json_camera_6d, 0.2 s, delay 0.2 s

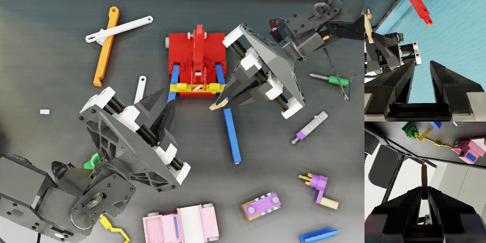R 66 -32 656, -73 57 37, 65 74 15, 6. L -27 -27 573, 39 -69 61, -65 -68 -35, 18. Camera 780, -1 -27 -96
{"right": {"position": [0.066, -0.032, 0.656], "rotation": [0.189, -0.357, 0.915, 0.653, 0.742, 0.155], "gripper": 0.006}, "left": {"position": [-0.027, -0.027, 0.573], "rotation": [-0.653, 0.266, 0.709, -0.650, -0.676, -0.346], "gripper": 0.018}}

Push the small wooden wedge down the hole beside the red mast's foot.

{"right": {"position": [0.072, -0.062, 0.695], "rotation": [0.463, -0.206, 0.862, 0.482, 0.875, -0.049], "gripper": 0.000}, "left": {"position": [-0.023, -0.051, 0.584], "rotation": [-0.495, 0.578, 0.649, -0.818, -0.562, -0.124], "gripper": 0.019}}
